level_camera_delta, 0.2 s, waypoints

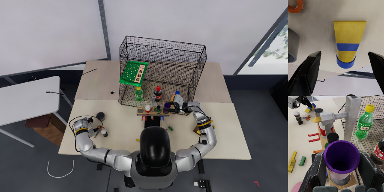R 128 827 473, -86 43 26, 29 1 96, 39. L -389 986 436, -23 88 41, -85 2 -52, 64. Camera 1027, 0 83 55, 100 1 0

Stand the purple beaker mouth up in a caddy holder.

R500500499500500500461 L496497500501499501501
